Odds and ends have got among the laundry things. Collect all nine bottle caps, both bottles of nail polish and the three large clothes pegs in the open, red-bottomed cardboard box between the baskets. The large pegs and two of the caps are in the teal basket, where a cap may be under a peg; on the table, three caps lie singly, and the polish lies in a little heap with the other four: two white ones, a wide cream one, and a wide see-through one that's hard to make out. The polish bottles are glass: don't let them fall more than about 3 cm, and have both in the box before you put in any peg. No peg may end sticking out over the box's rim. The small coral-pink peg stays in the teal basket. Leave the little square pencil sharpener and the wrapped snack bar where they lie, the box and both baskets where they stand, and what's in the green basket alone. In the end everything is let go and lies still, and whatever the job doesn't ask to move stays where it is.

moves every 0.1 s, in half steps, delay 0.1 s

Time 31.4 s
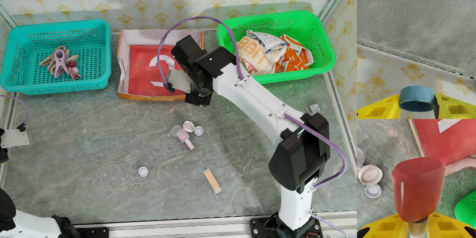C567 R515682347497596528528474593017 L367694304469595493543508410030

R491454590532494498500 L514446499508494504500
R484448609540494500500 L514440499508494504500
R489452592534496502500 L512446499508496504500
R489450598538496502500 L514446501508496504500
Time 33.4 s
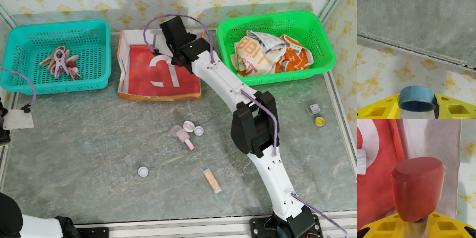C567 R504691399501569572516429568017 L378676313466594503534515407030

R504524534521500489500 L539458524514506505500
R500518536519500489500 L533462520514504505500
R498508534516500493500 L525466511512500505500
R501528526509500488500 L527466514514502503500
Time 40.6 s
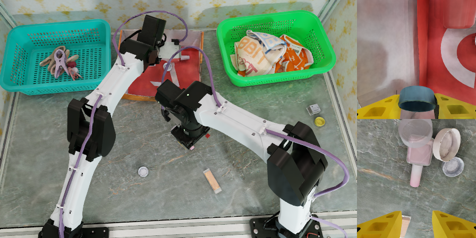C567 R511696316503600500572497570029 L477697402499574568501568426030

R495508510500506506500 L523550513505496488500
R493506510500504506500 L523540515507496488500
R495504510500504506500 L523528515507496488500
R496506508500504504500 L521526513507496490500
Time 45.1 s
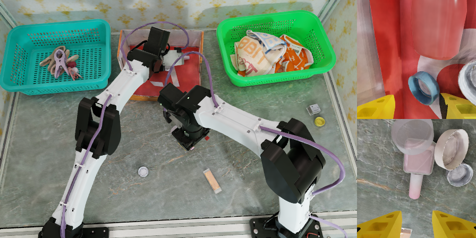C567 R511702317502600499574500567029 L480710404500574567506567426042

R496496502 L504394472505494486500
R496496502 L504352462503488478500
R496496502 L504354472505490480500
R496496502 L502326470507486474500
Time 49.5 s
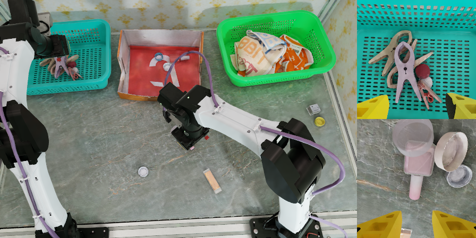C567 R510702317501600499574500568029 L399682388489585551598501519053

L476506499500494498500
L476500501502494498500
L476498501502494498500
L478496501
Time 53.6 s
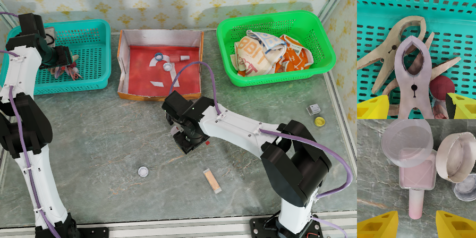C567 R510709318495600505578501562036 L393703393490589545597499524053

R496496500509512513500 L494516506498500502500
R496500500509510511500 L494514504
R496504500508508508500 L494518504498502502500
R498506498506508508500 L494512502
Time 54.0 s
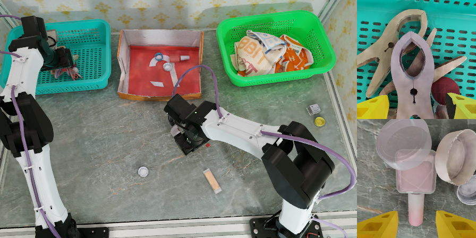C567 R510712318492599508581502559036 L393706393490589544597499524053

R498508498506506506500 L494510502
R500504496504506504500 L494506502
R500506496504504504500 L494502504
R500510496504504504500 L494504502
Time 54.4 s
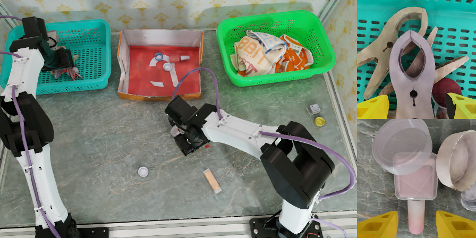C567 R509713318490599510581502558036 L393707393490590543597499524053

R502512494 L494504502
R502514492 L494504502
R502516494 L494502502
R504516492 L494502502
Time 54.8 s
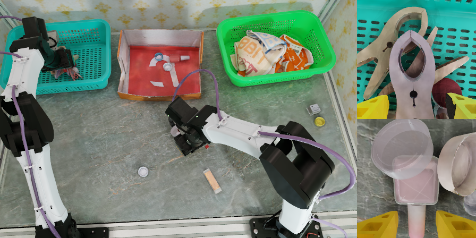C567 R509715318489599511581503558036 L393707393490590543597499524053

R504514492 L494502502
R505512490 L494502502
R507510490 L494502502
R507512488 L494502502
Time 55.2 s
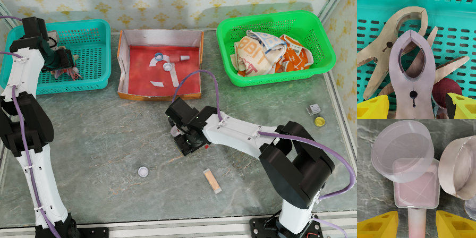C567 R509715319488599512581503558036 L393708393490590543597499524053

R507512488 L494498502
R507512488 L496496502
R507510488 L496496502
R507510488 L498496502
R507510488 L498496502
R507510488 L498496502
R507510488 L498496502
R507510488 L498496502
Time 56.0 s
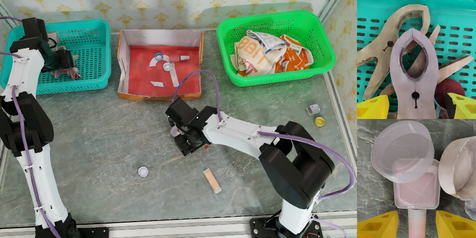C567 R509715318488599512581503558036 L392708393490590543597499524053

R506508492 L498496502
R504504496 L498496502
R504504496 L498496502
R504504496 L498496502
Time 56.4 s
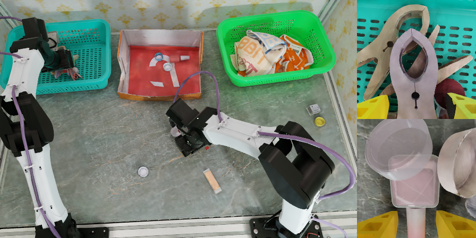C567 R509716318488599511582503557036 L392708393490590543597500523053

R504504496 L498496502
R504504496 L498496502
R504504494 L498496502
R504504494 L498496502
R504504496
R506504496
R506504496
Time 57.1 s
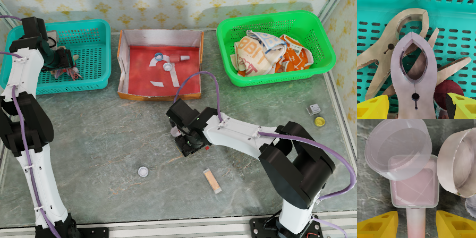C567 R509716318488599512582503557036 L392708393490589544597500523053

R504504496
R504504496498500498473 L498502498498498500469
R504504496498500498473 L498502498498498500469
R504504496498500498486 L500502496498498500484
R504504494498500498494 L500502494496498500492
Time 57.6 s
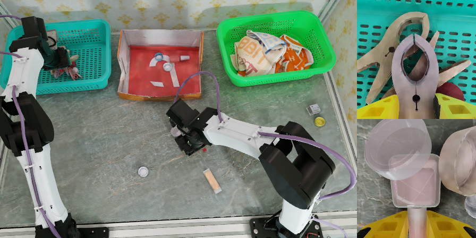C567 R510716318488599512582503557015 L392708394490589544597500523032

R502502494498500498494 L500502494496498500492
R504502496498500498494 L500502494496498500492
R504502496498500498504 L501504490
R504502496 L503504488
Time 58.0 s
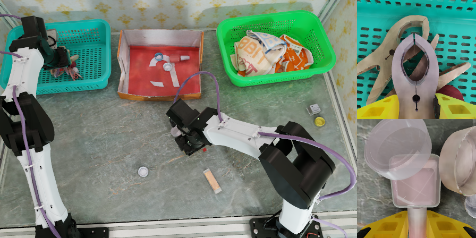C567 R510716318488599512582503557015 L392707395490589545597500523032

R504502496 L503504488
R504502496 L503504488
R504502496 L503504488
R502502496 L503504488
L503504488
L503502490
L502502492
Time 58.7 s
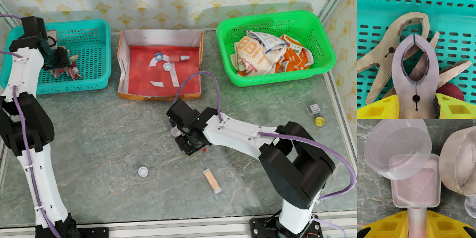C567 R510716318488599512582503557015 L392708394490589544597500523032

L502502494
L502502494
L502502494
L502502492
L502502494
L502502494
L502502494
L502502494
L502502494
L502502494
L502502494
L502502494
L502502494
L502502494
R502482498 L502502494498500498505
R502462498 L502502494
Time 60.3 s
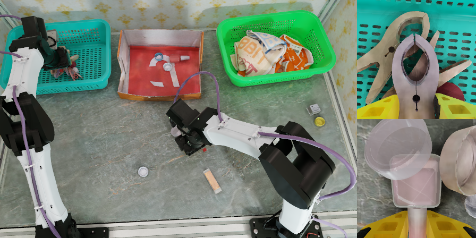C567 R510716318488599512582503557015 L392708394490589544597500523032

R502434508502498498500 L502500494
R501406520508494496500 L502500494
R492388536514490501500 L500500494
R485380561522488503500 L500492496500500500500
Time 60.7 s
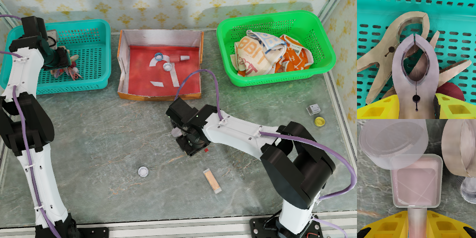C567 R511713317492599508582502557015 L392708394490589544597500523032

R488382577528484502500 L500484496502500500500
R495390590530482498500 L500474498504500500500
R502414576526486497500 L500474498
R506424580526484493500 L500462498506500500500
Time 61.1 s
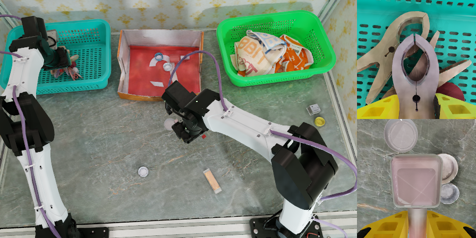C567 R508701323491599514580499561015 L392708394490589544597500523032

R503430584527482489500 L500450500510500503500
R501426598531478488500 L500438500512500503500
R501442584527482489500 L500440500512500503500
R503446582527482485500 L500428502516500503500
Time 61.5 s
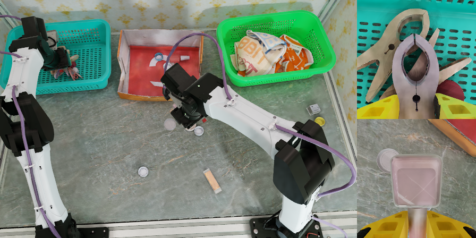C567 R508691335492597523575491566015 L392707393490590543597500523032

R505446586529480484500 L500418502516498503500
R500436604533478484500 L500404504520498503500
R503444586529482488500 L497410510520498503500
R505442590533482486500 L500410506520498503500
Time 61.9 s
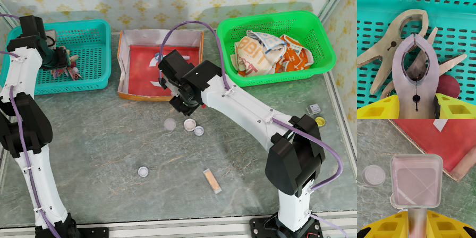C567 R507686344495595531568480570015 L392704392490589544597500523032

R505444592535480482500 L500410504518498503500
R500440602537480482500 L500410502518498503500
R502436614541480480500 L500404500518496503500
R504434616543480480500 L500400498518496503500
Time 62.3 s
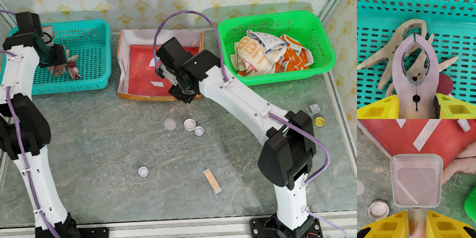C567 R507682352498592539561470573015 L392700392489588546597500523032

R506436612543482480500 L500404496518496503500
R502438616543484478500 L500404494516496505500
R497436626545484478500 L500404494514496505500
R497438622545486480500 L500410492514496505500
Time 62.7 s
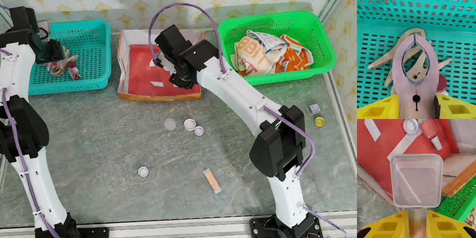C567 R507678366503586551549454574015 L392693392488586549597499524032

R502446618541488478500 L500398494516494505500
R504452616539490476500 L500384496518494505500
R502476608537488474500 L500372496518494505500
R509504589532488470500 L502368496520494505500
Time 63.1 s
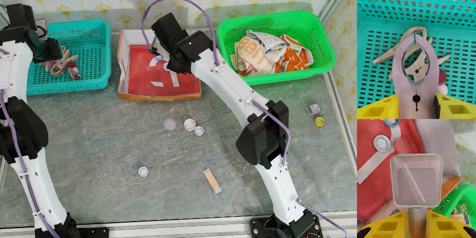C567 R505677380507578562539441571015 L392688390487587548597500526032

R510530565526488467500 L509378490518496505500
R507544554524488467500 L517394487514498503500
R504534544521490475500 L519408491512498503500
R500534542517490475500 L526408493514500503500
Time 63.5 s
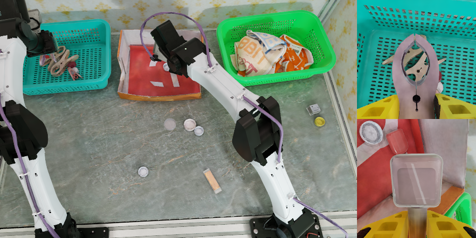C567 R507685384514575564525434571015 L392680389486585550596500527032

R494534542515490475500 L534414496512502503500
R494538540511490475500 L536426494510502503500
R498552534504490472500 L542422496512502503500
R498554530500490472500 L548438495510504503500
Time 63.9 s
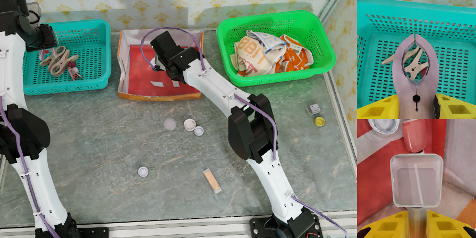C567 R509698386521575563510434575015 L396672389487584552597500526032

R494522532503492480500 L540448494508502502500
R497506526505494484500 L544442496510504503500
R499498520505498488500 L548436497512504503500
R499496518507498490500 L554434497514504503500
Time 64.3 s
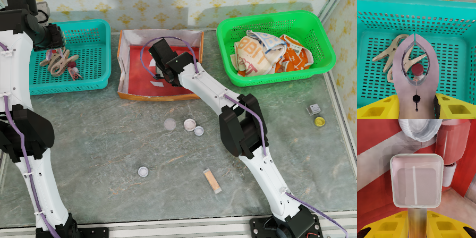C567 R509708387525576560502438578015 L402672388488586550597500523032

R501494518506498492500 L562434499514506503500
R501494514506498492500 L564434498516506503500
R501494514506498492500 L562438495514506503500
R501494514506498492514 L558440495516504503500
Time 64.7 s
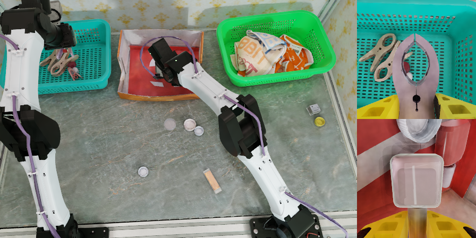C567 R509708387526576560501438579015 L412671388490586550598500518032

R501494514506498492513 L558442499516504503500
R499474516510498497509 L558448501516504503500
R497452518516500501500 L558446507518504501500
R493416518518500507500 L554450505518504501500
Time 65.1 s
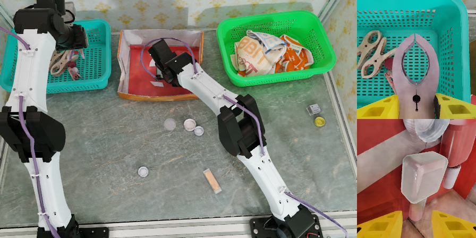C567 R509709387527576559499438579027 L421671387492587549599501514032

R491390518521500513500 L550448507520504501500
R489376517521500517500 L540446508520502501500
R494354502517500519500 L539442514522502501500
R495336486511500523500 L539442516522502501500
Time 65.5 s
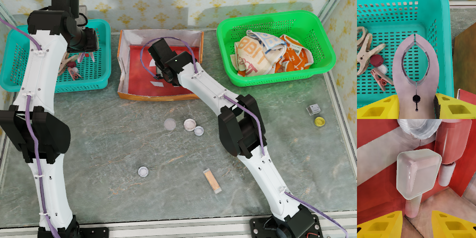C567 R509707388527575560499437578027 L428673386493588547599502511032

R495352486509500521500 L531442516522502501500
R495362482507500522500 L529444516522502499500
R498382460501500522500 L537448516520502499500
R503388438493500524500 L547454517518502499500
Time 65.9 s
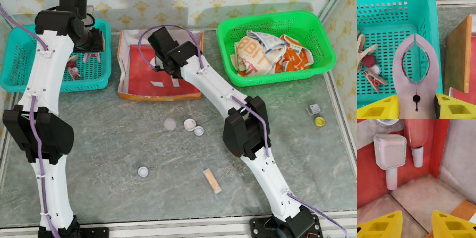C567 R509694387525575562500436577027 L432673386494588548600502509032

R504382424491500526500 L561458517518504499500
R499396440495500524500 L549462517516504499500
R500412432491500524505 L557486515512504501500
R502426422485502521505 L565502516510506501500
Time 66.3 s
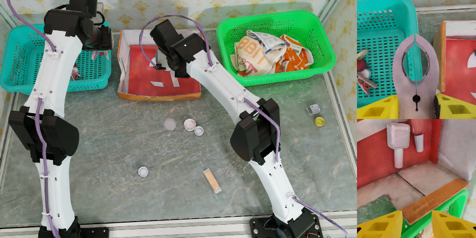C567 R511683379521579557503441581027 L440670387496586551600501505032

R505428408479502521500 L581514516510508501500
R502430424485502521500 L571514518508506500500
R504426420487502523511 L571526522508506500500
R507426414485504523511 L569534526510504501500
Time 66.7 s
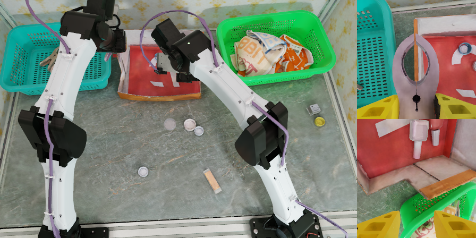C567 R512678369517586548506450586034 L451672386498586551600502500032

R509426402483504523506 L575530528512504501500
R504434418487502521500 L567520526514504499500
R507442412485502521510 L567534526512504499500
R507446408483504521510 L561544525510502499500
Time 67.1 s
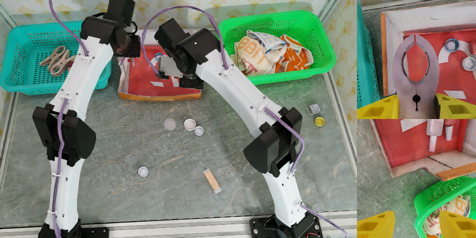C567 R513672358513590541509458590044 L461678386500586550600503495032

R510448396479504523506 L563558527508502500500
R505450414485504521500 L553550525508502500500
R507458414485504521505 L537560520508498500500
R509470412483504519505 L521564519508496500500
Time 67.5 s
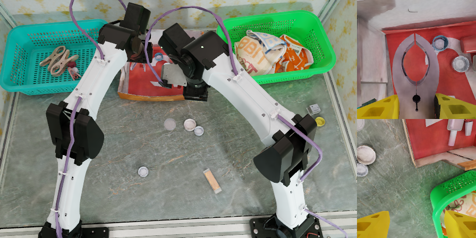C567 R515669347510594533511467594053 L469687386500587549600504492032

R509480402479504519500 L511574523508492500500
R504474426485504517500 L511538527512494497500
R499494442487506519500 L512544529512494499500
R499516452485508519500 L513562525508496500500
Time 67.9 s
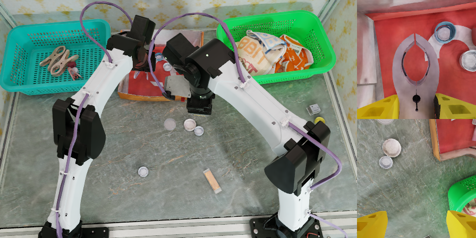C567 R517670338508597524512475596056 L469697386498589546600505494032

R498530456485510517500 L511576519504496500500
R489538473487512521500 L509576513500496502500
R485544489489516523500 L509562511500496502500
R484534495493514524500 L511538513
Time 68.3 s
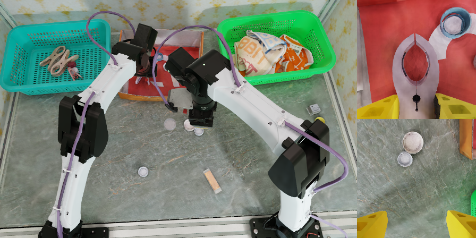C567 R519679331510599512514486598056 L469707386497590544600506495032

R484534501493516522500 L511516517508498500500
R486540505491516520500 L511504517510498499500
R488544505491516516500 L511506515508498498514
R488552503489514513500 L511504515508498498513
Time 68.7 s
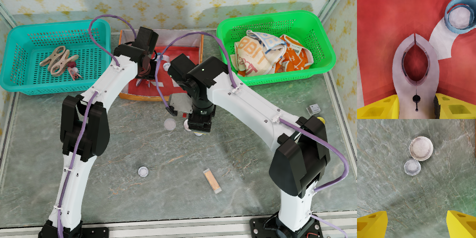C567 R518688329506600506519493598056 L469711386496591542600506495034

R488550501489512511500 L511486517512498499508
R488544501491512512500 L513466519516500497500
R490532501493510512500 L513436515518504497500
R490524501495510512500 L513408511518508497500
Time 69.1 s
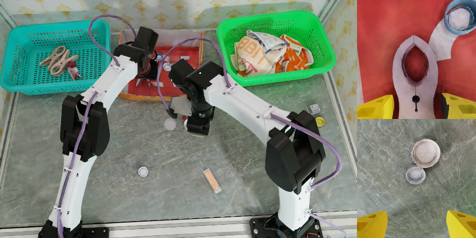C567 R518695329506600502522497598056 L469711386496590543600506496044

R492520502495510510500 L514388507520512497500
R492518502495508510500 L514362501520518497500
R494518502495508510500 L516344495518524497500
R496520500495508510500 L517340491516530497500
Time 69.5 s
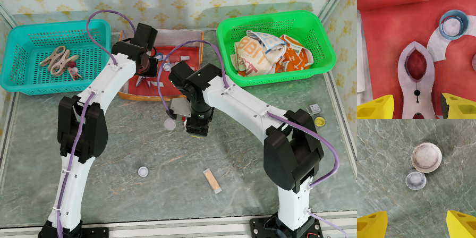C567 R517698330505600501523498597056 L469704387497589545599507493044

R496516500496508508500 L514368493514524497500
R494516500498508508500 L509376484510526497500
R494516500498506508500 L503376480508530498500
R496518500498506508500 L499366478508532498500
